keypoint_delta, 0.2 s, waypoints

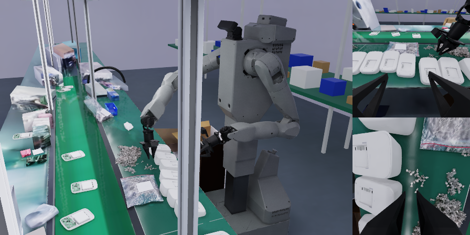R -147 828 1606, 10 97 -23, -92 0 -39, 25. L 94 744 1503, -87 36 -33, -36 1 93, 89. Camera 883, 0 34 94, 100 0 0

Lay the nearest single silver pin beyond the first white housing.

R502512501504501502495501498 L499497500
